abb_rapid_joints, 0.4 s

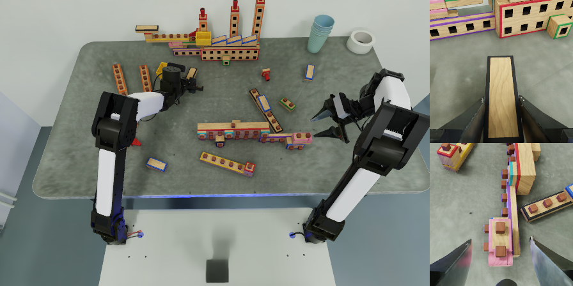R joints -25 110 88 -89 -40 -125, 311 -330 120, 0 70 -71, 100 0 1, 54. L joints -19 133 88 16 -1 0, 598 106 43, 82 -26 -50, -30 -95 1, 31. Camera -125 -9 823, 48 1 -88, -1 -100 -1
T_ROB_R: MoveAbsJ [-25.4,110.3,88.1,-89.0,-40.4,-125.0], vmax, fine, tool0;
T_ROB_R: g_MoveTo 53.7;
T_ROB_L: MoveAbsJ [-18.7,132.7,88.1,16.3,-1.2,0.2], vmax, fine, tool0;
T_ROB_L: g_MoveTo 31.3;

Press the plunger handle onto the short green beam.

T_ROB_R: g_MoveTo 54.2;
T_ROB_L: MoveAbsJ [-20.4,122.8,80.3,13.6,10.1,7.1], vmax, fine, tool0;
T_ROB_L: g_MoveTo 0.0;
